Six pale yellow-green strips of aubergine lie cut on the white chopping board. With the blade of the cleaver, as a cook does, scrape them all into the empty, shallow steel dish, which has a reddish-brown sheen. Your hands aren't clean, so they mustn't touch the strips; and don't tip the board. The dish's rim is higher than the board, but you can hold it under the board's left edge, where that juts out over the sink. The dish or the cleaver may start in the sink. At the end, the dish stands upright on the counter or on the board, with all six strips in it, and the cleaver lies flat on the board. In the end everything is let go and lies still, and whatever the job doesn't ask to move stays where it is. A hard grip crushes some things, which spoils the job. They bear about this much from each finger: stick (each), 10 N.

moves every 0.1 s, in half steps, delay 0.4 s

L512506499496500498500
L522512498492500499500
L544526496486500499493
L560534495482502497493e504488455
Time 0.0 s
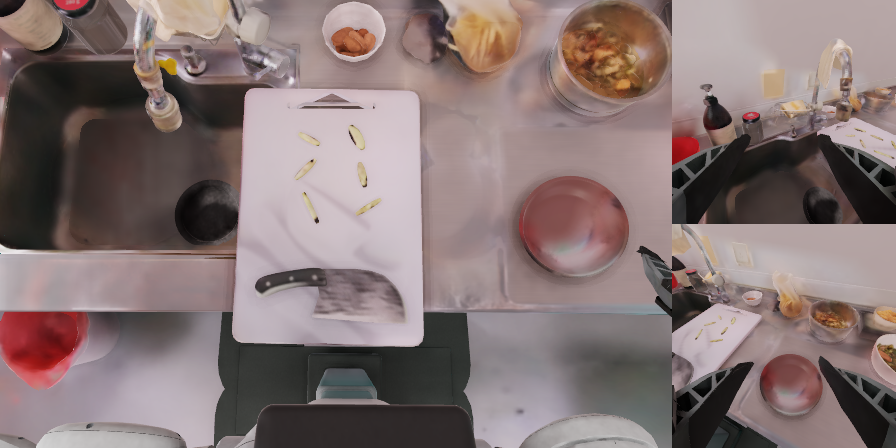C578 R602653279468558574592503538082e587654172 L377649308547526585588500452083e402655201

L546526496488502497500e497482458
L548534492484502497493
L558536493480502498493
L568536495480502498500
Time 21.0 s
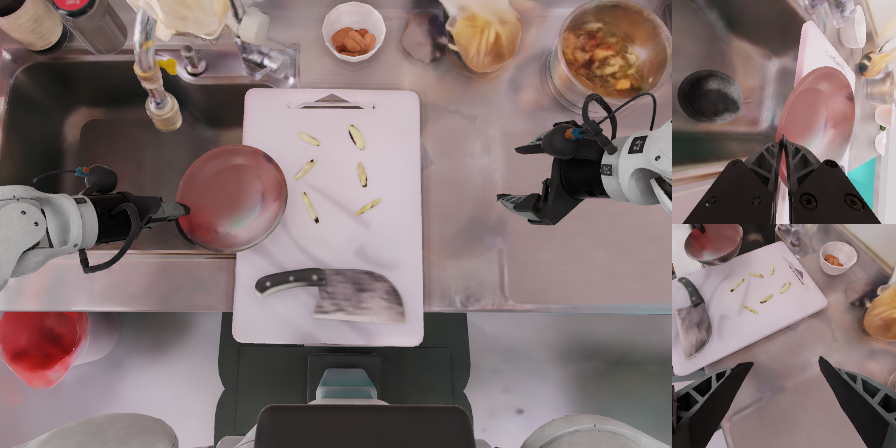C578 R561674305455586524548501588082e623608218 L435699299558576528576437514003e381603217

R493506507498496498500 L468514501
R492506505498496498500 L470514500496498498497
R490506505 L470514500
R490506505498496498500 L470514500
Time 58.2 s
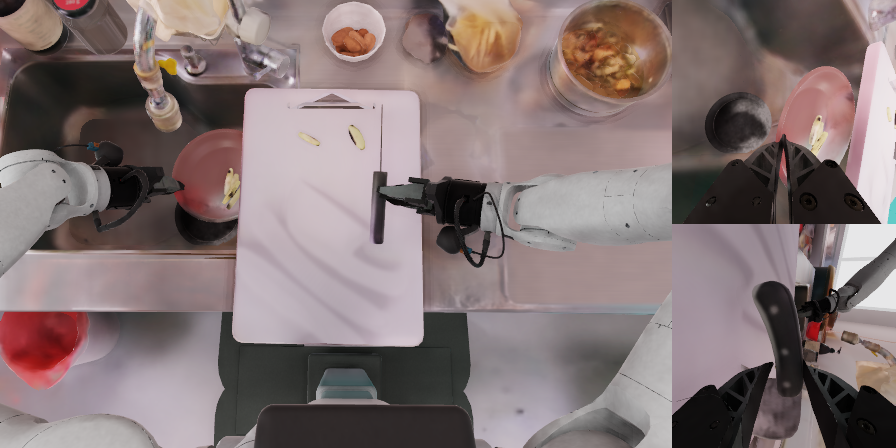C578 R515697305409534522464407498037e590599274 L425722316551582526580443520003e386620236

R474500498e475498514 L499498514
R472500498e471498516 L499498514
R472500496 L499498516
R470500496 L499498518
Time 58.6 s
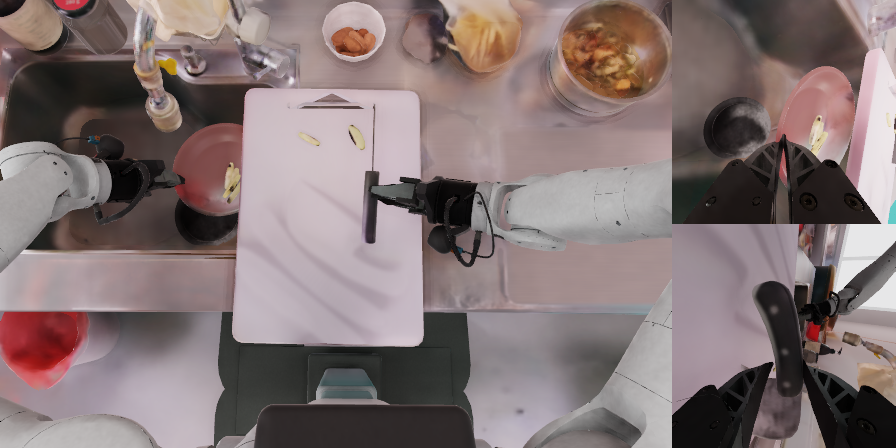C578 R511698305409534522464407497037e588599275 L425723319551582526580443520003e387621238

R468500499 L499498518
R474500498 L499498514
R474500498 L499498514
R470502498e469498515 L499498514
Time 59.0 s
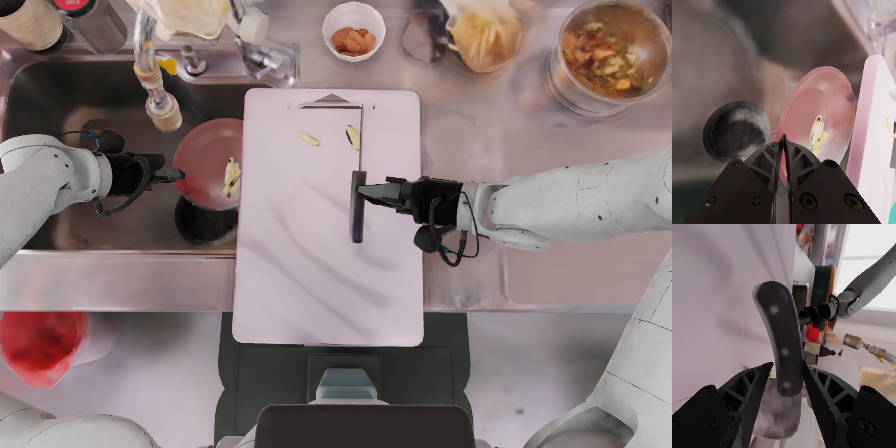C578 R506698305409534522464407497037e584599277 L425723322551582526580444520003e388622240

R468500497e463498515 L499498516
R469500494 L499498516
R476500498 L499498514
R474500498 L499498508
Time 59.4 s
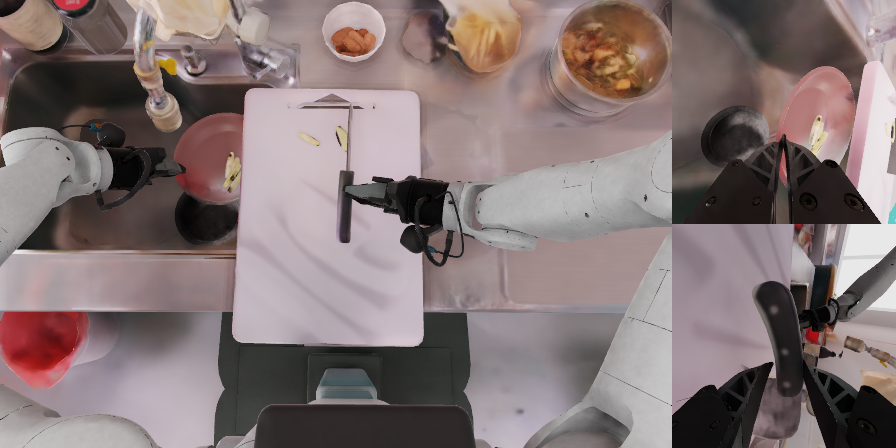C578 R500698305409534523464407498037e582600278 L425723324551582526580443520003e389623242

R472502498 L498498504
R468500497e467500511
R468500497e463498511
R474500496 Le503492508
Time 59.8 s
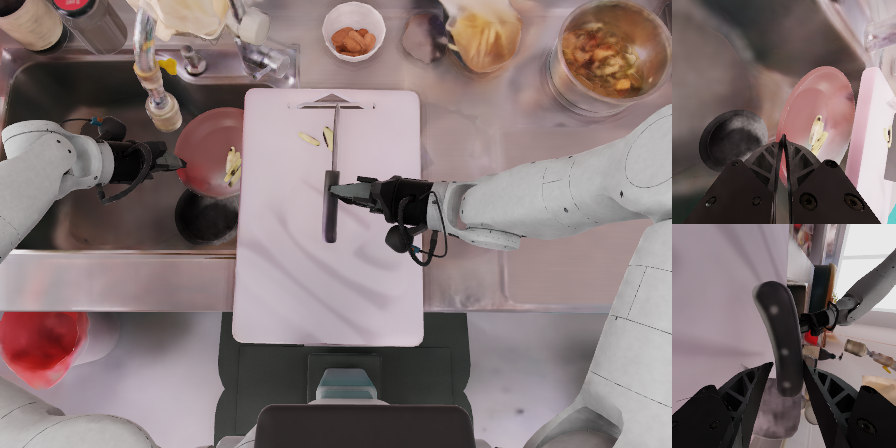C578 R495698305409534522464407497037e576599281 L425723327551582526580443520003e390624244

R476500498 Le503490510
R472500498
R468500499
R468500499e465500509
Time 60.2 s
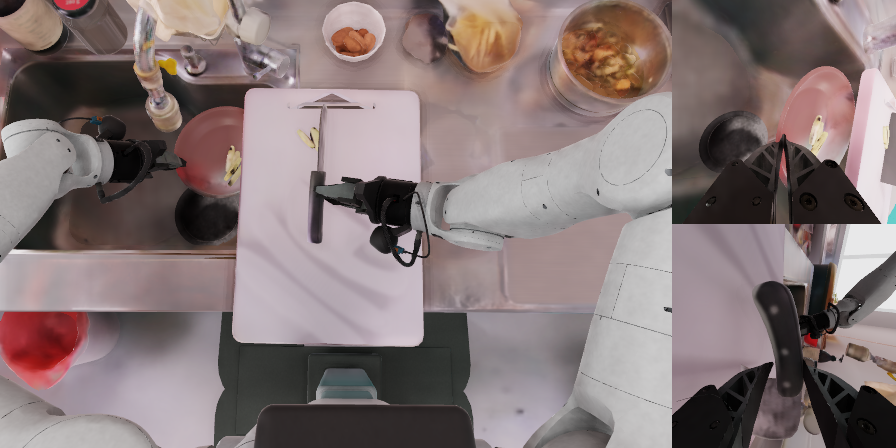C578 R489698305409534522464407498037e572600282 L425722327551582526580443520003e390624244

R474500500e462498507
R476500498
R474500502
R468500501
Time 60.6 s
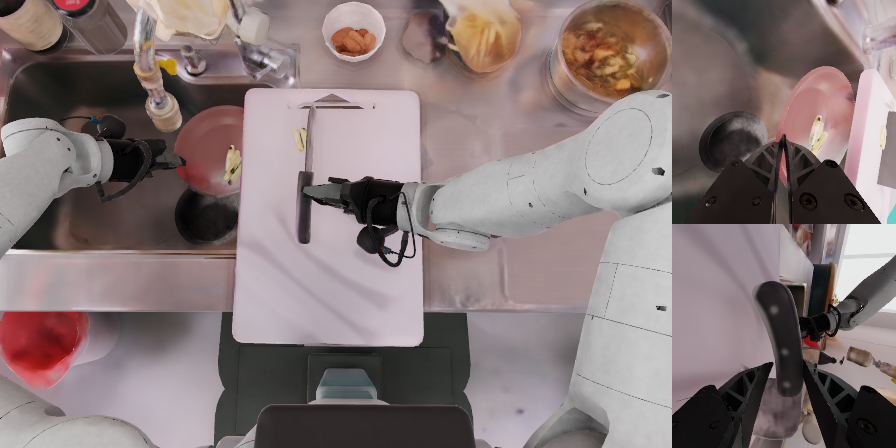C578 R483698305409534522464407498037e568600283 L425722327551582527580443520003e390622245

R468500501
R474500500e464498505
R474500500e460496503
R474502498
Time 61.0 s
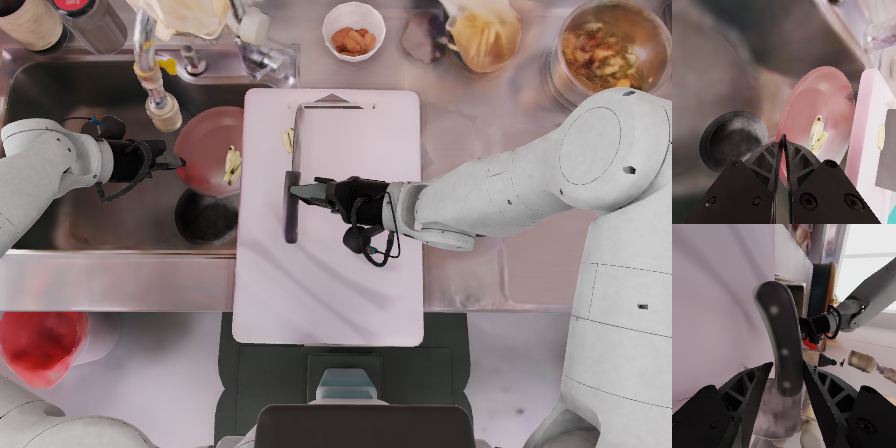C578 R478698305409534522464407498037e563600284 L425722327551582526580443520003e390622245

R472500500
R468500501
R474500500 Le503492508
R474500500e464498501 Le503492510
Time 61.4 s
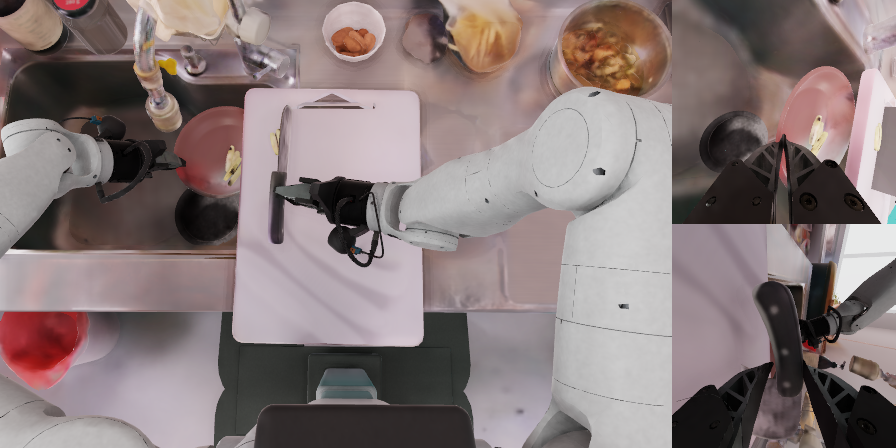C578 R473698305409534522464407498037e557600285 L425722327551582526580443520003e390622245

R472500500e458496499
R470500498
R472500502
R474500500
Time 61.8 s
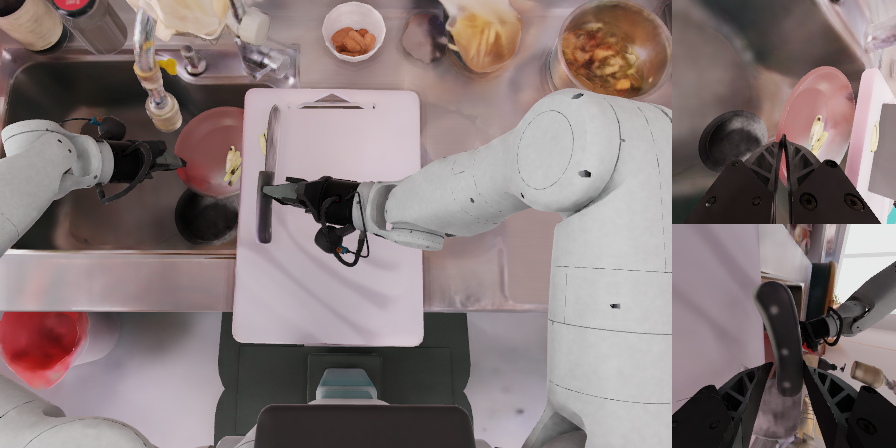C578 R467698305409534522464407498037e554600285 L425722327551582526580443520003e390622245

R474500498e466498497
R470500500e460498497
R470500498
R472500502
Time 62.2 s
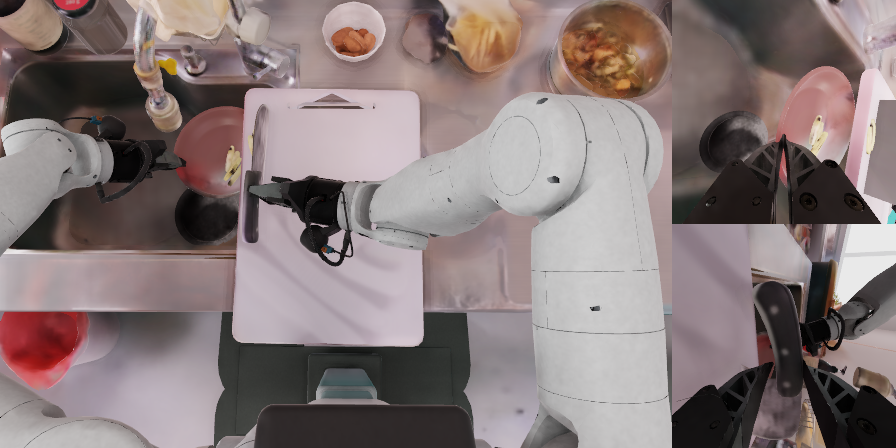C578 R462698305409534522464407498037e548600285 L425722327551582526580444520003e390621246

R474500500
R472498498
R470500500e474502496
R468500499e471502494
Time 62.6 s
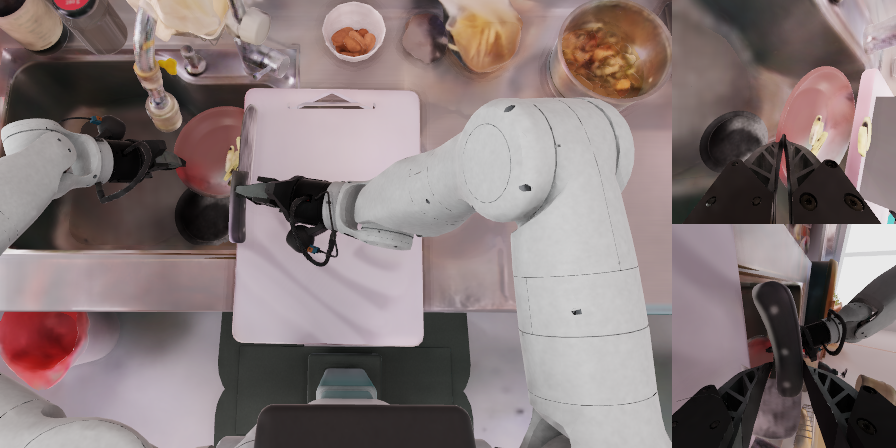C578 R456698305409535522464407498037e542600285 L425722327551582526580443520003e390621246

R470500498
R476500500 Le503492508
R488488499 Le503492510
R502478498
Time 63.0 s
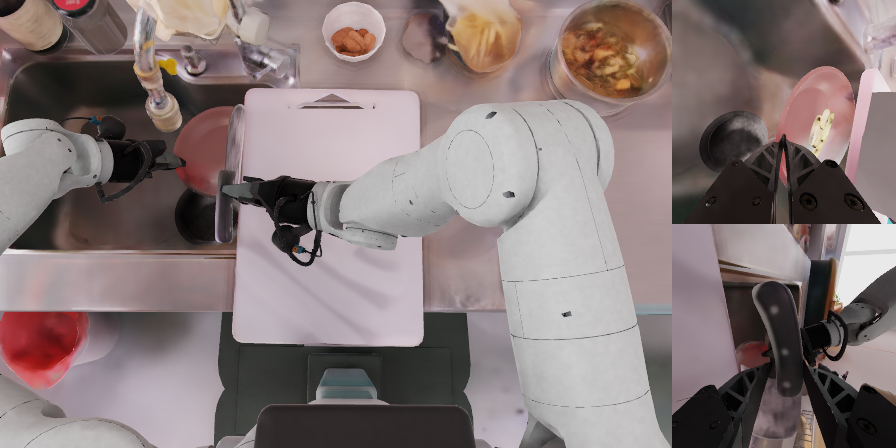C578 R451698305409534522464407498037e539601284 L425722327551582526580443520003e390621246

R508472497
R508470497
R508470497
R508470497
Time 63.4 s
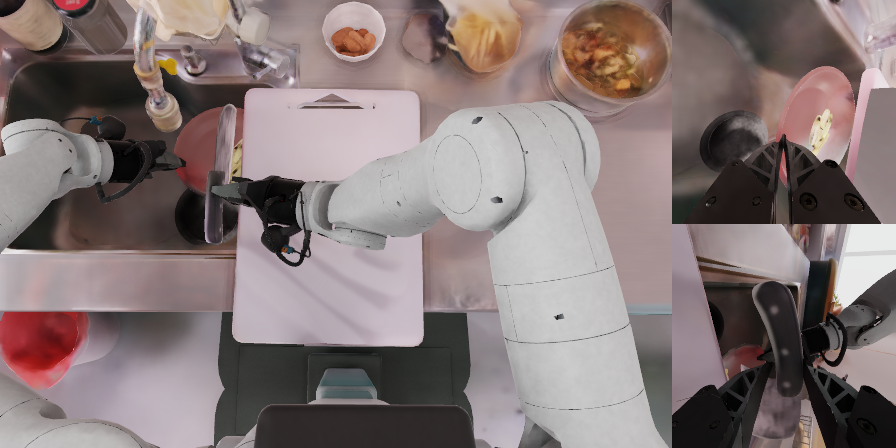C578 R448696305409534522464407497037e536600283 L425722327551582527580443520003e390620247

R508470499
R506470500
R504482500
R504484498
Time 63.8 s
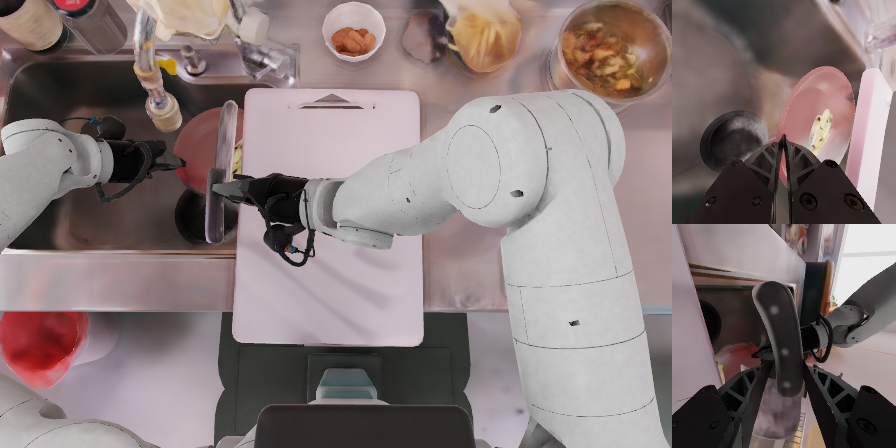C578 R449691304409535522464407498037e538594283 L425722327551582526580444520003e390620247

R506482498
R504478500
R504480500
R504482500
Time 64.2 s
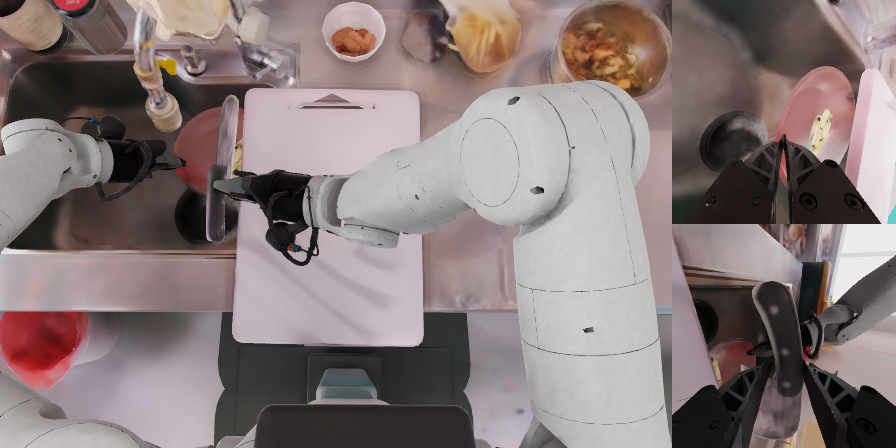C578 R451686304409535522464407497037e539590282 L425722327551582526580443520003e390620247

R504486500
R504486500
R502488498
R502488500 Le503494508
